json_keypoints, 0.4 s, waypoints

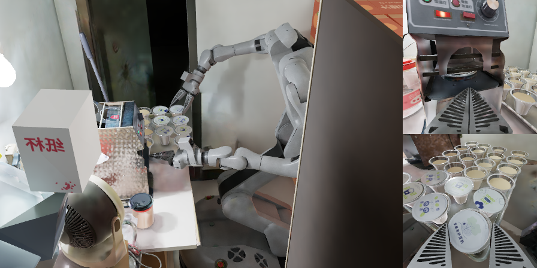R 436 -464 84, 57 40 -72, 57 -82 0, 93. L 583 85 168, 93 -33 -18, -33 -94 0, 0. Camera 521 1568 1298, -9 -82 -56, -99 11 0
{"right": {"points": [367.7, -511.3, 170.8, 403.3, -417.6, 84.0, 468.0, -510.0, 84.2]}, "left": {"points": [471.5, 124.2, 189.2, 579.5, 75.3, 168.1, 586.2, 94.2, 168.2]}}

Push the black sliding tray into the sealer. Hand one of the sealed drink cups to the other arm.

{"right": {"points": [369.3, -508.7, 257.4, 405.8, -416.6, 170.5, 468.4, -505.5, 170.7]}, "left": {"points": [458.2, 129.8, 187.0, 566.1, 80.6, 166.1, 572.8, 99.4, 166.1]}}
